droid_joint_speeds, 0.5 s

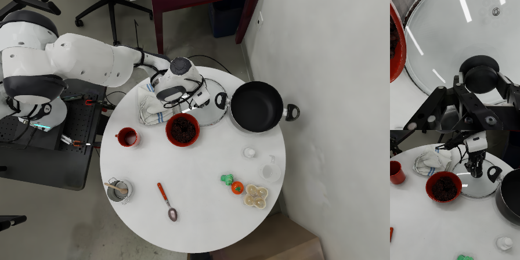R joints 15 48 0 -98 -19 161 34, 696 194 49, 27 -1 -96, 4 100 0, 46. Camera 710 -95 1026, -3 14 -99, 98 17 -1

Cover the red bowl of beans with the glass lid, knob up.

[0.11, -0.21, 0.00, -0.13, 0.00, -0.09, 0.10, 0.94]
